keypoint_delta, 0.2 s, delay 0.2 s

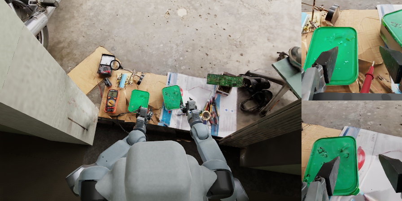R 213 1410 465, -15 55 82, 98 0 19, 59. L -44 1413 418, 14 58 80, 98 0 -17, 60. Camera 1578, -1 95 31, 100 1 0

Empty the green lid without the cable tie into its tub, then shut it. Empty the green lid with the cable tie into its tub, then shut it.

done
